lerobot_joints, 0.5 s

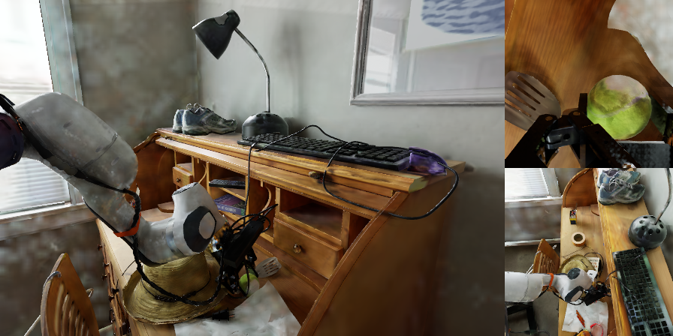R joints -27 53 10 -86 -52 163 -67, 756 -235 33, 39 -28 -88, -92 -8 -39, 59. Camera 246 -654 524, 76 61 -22, 63 -78 0
{"j1.pos": -26.6, "j2.pos": 52.6, "j3.pos": 10.1, "j4.pos": -86.4, "j5.pos": -52.3, "j6.pos": 162.8, "j7.pos": -67.1, "grip.pos": 70}

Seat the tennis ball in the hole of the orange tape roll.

{"j1.pos": -24.9, "j2.pos": 34.0, "j3.pos": 8.0, "j4.pos": -105.0, "j5.pos": -55.7, "j6.pos": 165.2, "j7.pos": -59.9, "grip.pos": 48}
